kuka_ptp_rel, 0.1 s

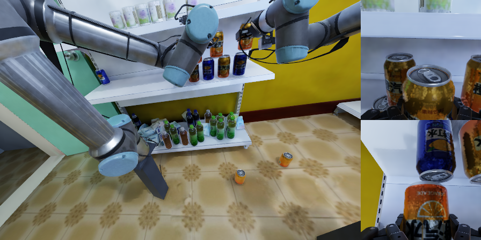R joints 127 -77 106 -188 -103 5, 532 0 896, 87 36 -35, -38 92 0, 67. L joints -139 -82 -127 -14 153 -220, 369 221 897, 89 33 -31, 35 -94 0, 67. Camera -261 41 997, 70 37 -61, 34 -92 -17

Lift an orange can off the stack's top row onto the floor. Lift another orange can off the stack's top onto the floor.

R: PTP_REL {A1 -0.51, A2 -0.28, A3 0.41, A4 -0.18, A5 0.65, A6 -0.25}
R: GRIP(26.4)
L: PTP_REL {A1 0.33, A2 0.66, A3 -0.71, A4 0.04, A5 0.02, A6 -0.06}
L: GRIP(26.0)
